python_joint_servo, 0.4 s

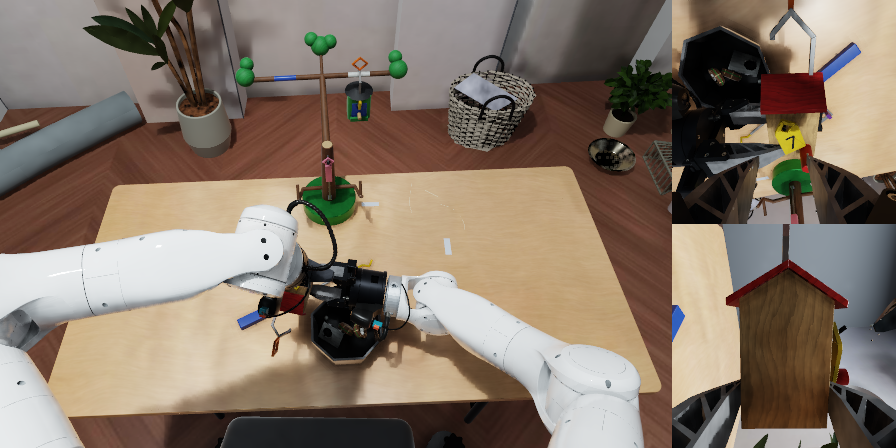R joints -40 -59 4 -63 -48 -39 -39, 453 56 148, 16 99 2, 8 -4 100, 50. L joints -7 -46 10 -117 28 -24 -72, 426 66 226, 38 -7 -92, 24 97 3, 32. Camera 5 -15 974, 57 1 -82, 1 -100 -1
right.servo_j([-0.701, -1.033, 0.062, -1.094, -0.832, -0.679, -0.679])
right.gripper.move(0.050)
left.servo_j([-0.122, -0.811, 0.179, -2.048, 0.487, -0.421, -1.265])
left.gripper.move(0.032)

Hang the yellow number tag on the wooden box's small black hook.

right.servo_j([-0.761, -0.784, 0.081, -1.420, -0.592, -0.562, -0.465])
right.gripper.move(0.009)
left.servo_j([-0.138, -0.848, 0.164, -1.928, 0.382, -0.355, -1.322])
